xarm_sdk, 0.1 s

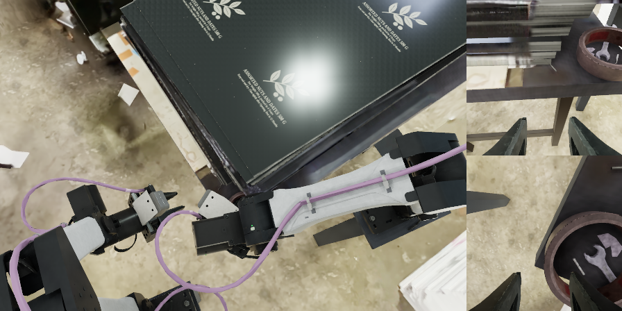R 101 69 57, 16 10 -98, 58 -81 1, 35. L 208 171 45, 11 -91 -40, -99 -12 2, 30. Camera 25 106 814, 29 -12 -95, -39 -92 0
right.set_servo_cartesian([100.7, 68.7, 57.2, 179.3, -11.0, 35.6])
right.set_gripper_position(330)
left.set_servo_cartesian([207.5, 171.2, 44.9, 177.5, -66.7, -80.6])
left.set_gripper_position(287)

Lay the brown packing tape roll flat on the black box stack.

right.set_servo_cartesian([104.8, 68.0, 42.4, 179.4, -11.0, 35.6])
right.set_gripper_position(321)
left.set_gripper_position(282)
